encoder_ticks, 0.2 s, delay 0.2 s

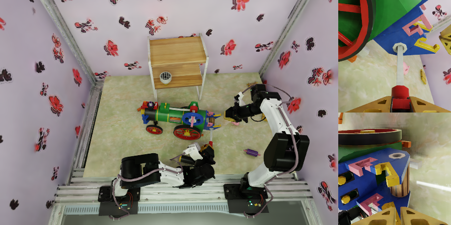R joints -7 94 78 -69 -43 5, 321 -228 174, 14 67 -73, -12 -72 -69, 3. L joints -85 113 53 42 -59 -68, 190 -129 121, 90 -40 -18, -12 -62 78, 14. Camera -129 44 961, 53 1 -85, -1 -100 -2
1972,3120,2941,1266,1556,2110,3,1075,3338,2652,2523,1381,1269,14

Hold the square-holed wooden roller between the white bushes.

1986,3161,2970,1286,1560,2126,2,1067,3337,2646,2524,1373,1261,0
